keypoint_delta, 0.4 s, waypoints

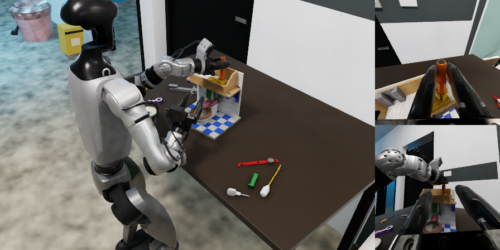R 22 584 920, 40 -53 74, 83 -14 -55, 47. L 131 530 1073, 89 12 44, 45 -2 -89, 16. Camera 783, 0 60 80, 100 0 0

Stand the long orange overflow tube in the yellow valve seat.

R500500500500500500500500500 L500498501495507507510506479
